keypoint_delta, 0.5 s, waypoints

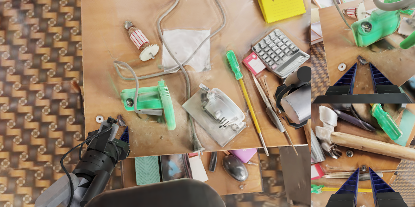R 378 996 150, 17 98 8, 40 0 -91, 31. L -106 1000 105, 29 64 71, 93 0 -38, 41. Camera 1012, 0 99 17, 100 0 0

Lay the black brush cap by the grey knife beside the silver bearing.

R500502500513499472488499528 L502500501461501517537500485
